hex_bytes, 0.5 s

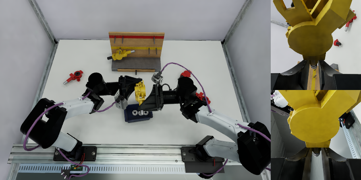R 23 692 314, -100 5 -3, 5 98 21, 17. L 19 704 442, 100 -6 3, 7 92 -39, 17. Camera 938, 0 87 50, 100 0 0

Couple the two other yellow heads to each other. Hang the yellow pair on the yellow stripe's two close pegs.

8207798067EB81AA22FFF81476A7F97EE7FAA35FFF
